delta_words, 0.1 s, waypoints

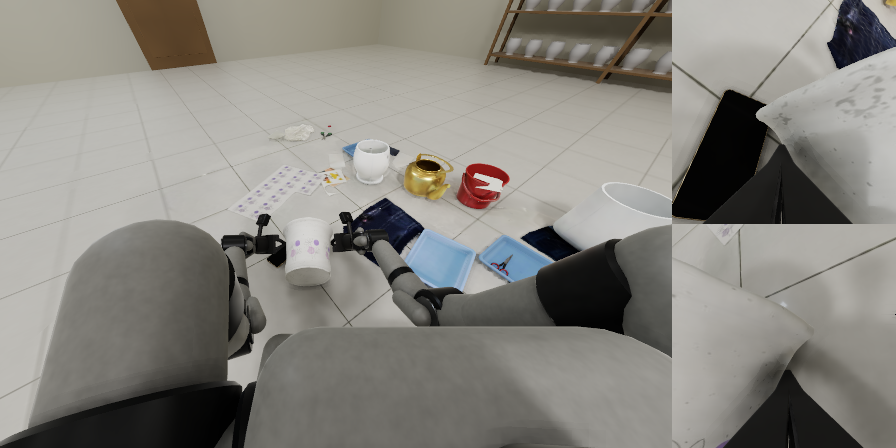R -15 656 530, -61 63 47, 79 45 42, 0. L -206 649 521, 56 62 55, 83 -45 -33, 0. Base. Camera 742, 0 72 69, 100 0 0

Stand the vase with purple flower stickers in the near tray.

R left 1 up 8 near 4 tipaway 1 tipleft 1 L right 3 up 7 near 4 cw 1 B500499500
